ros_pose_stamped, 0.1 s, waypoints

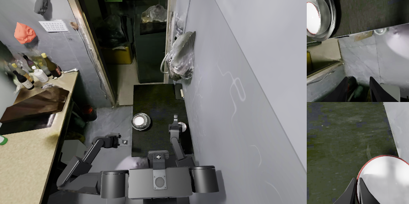R 446 -170 89, 60 -20 -78, -17 -98 12, 5. L 347 265 129, 43 -27 -86, -86 16 -48, 30. Camera -101 25 1278, 55 -2 -83, -4 -100 -1
right_pose: {position: {x: 0.4465, y: -0.1700, z: 0.0890}, orientation: {x: 0.941, y: -0.061, z: 0.323, w: 0.084}}
right_gripper: {position: 0.0049}
left_pose: {position: {x: 0.3471, y: 0.2651, z: 0.1294}, orientation: {x: -0.600, y: 0.755, z: -0.249, w: 0.090}}
left_gripper: {position: 0.0297}

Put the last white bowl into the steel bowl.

right_pose: {position: {x: 0.4486, y: -0.1717, z: 0.0975}, orientation: {x: 0.936, y: -0.058, z: 0.336, w: 0.086}}
right_gripper: {position: 0.0000}
left_pose: {position: {x: 0.3472, y: 0.2654, z: 0.1288}, orientation: {x: -0.601, y: 0.753, z: -0.250, w: 0.093}}
left_gripper: {position: 0.0300}
